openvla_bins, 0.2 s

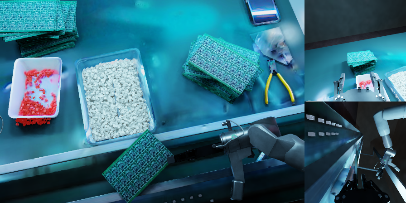R 50 155 888, -96 27 8, -14 -20 -97, 12. L -411 -73 771, 6 -82 57, 100 7 1, 70. Camera 982, 0 -35 -94

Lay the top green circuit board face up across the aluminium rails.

128 128 129 128 128 128 103 128 128 128 128 128 128 255
